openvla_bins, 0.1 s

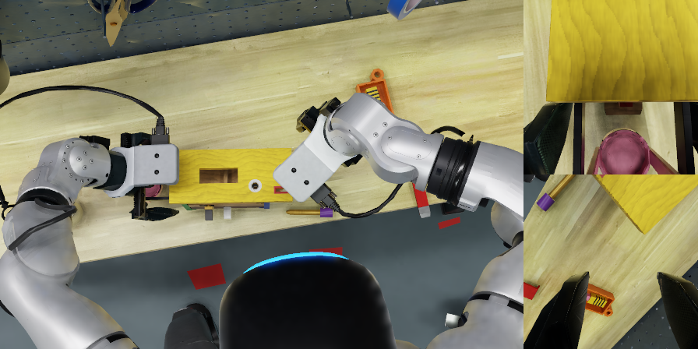R 73 -42 906, -19 6 98, -72 -69 -10, 51. L -122 10 975, 60 13 79, 2 98 -18, 79. Camera 1029, 0 -17 -99

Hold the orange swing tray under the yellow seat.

134 126 131 135 132 116 144 128 128 128 128 128 128 246
